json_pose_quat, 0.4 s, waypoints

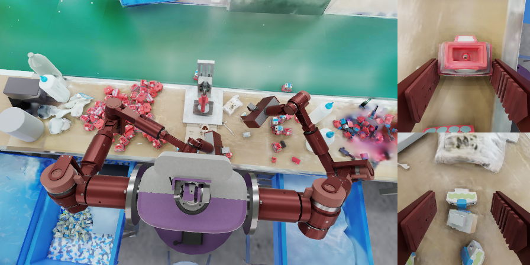R 452 -230 51, 28 39 -88, 81 -59 0, 52. L 238 -130 21, 8 -49 -87, -99 -17 1, 47. Camera -41 -13 1148, 32 1 -95, 8 -100 1
{"right": {"position": [0.452, -0.230, 0.051], "rotation": [0.114, -0.863, -0.439, -0.222], "gripper": 0.052}, "left": {"position": [0.238, -0.130, 0.021], "rotation": [0.169, 0.739, -0.622, 0.196], "gripper": 0.047}}

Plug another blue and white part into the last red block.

{"right": {"position": [0.454, -0.226, 0.027], "rotation": [0.114, -0.864, -0.435, -0.226]}, "left": {"gripper": 0.033}}
